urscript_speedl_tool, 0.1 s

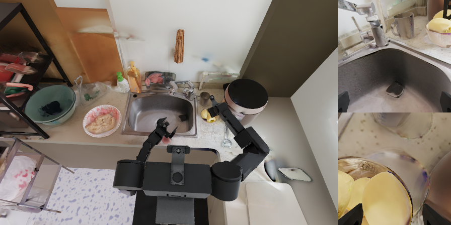R 340 1080 721, 0 89 45, 90 -19 38, 61. L 27 1066 611, 62 17 77, 74 21 -64, 94. Camera 1170, 1 84 55, 100 -1 0

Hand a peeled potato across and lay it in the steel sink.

speedl(in_tool([-0.009, -0.008, 0.009, 0.01, -0.02, -0.01]), a=5) # right
rq_move(96) # right
speedl(in_tool([0.000, 0.000, 0.000, 0.00, 0.00, 0.00]), a=5) # left
rq_move(16) # left
